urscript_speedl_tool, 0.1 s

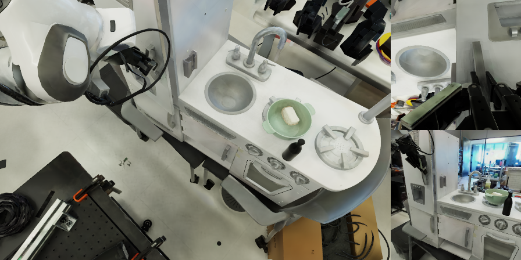R -113 506 422, 41 84 35, -68 2 74, 14. Camera 937, 0 91 42, 100 0 0

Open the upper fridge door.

speedl(in_tool([0.171, 0.044, -0.110, 0.37, 0.00, 0.56]), a=5)
rq_move(255)
